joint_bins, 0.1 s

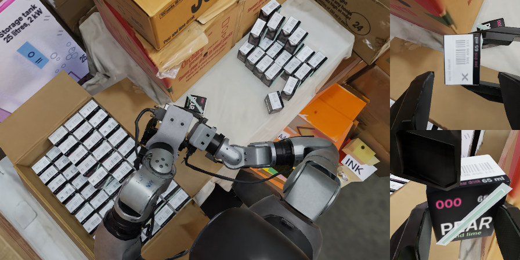R joints -8 -35 31 -31 16 7 -35, 303 -115 155, 99 10 3, 10 -98 15, 42. L joints -97 22 -42 -3 -84 86 20, 287 -90 206, 37 -56 -74, -93 -28 -26, 50. Camera 155 -19 854, 12 -15 -98, -78 -63 0

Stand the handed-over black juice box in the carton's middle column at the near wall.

128 128 128 128 128 128 128 112 125 130 116 131 135 116 116 152
